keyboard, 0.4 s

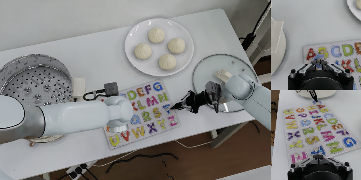R 152 1057 400, -72 70 -1, -2 -1 100, 0. L -101 1012 395, -14 90 41, 97 5 22, 8. Camera 1071, 0 91 42, 100 0 0

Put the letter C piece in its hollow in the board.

L> d37 f21 w40 k1 q1 j1 x8
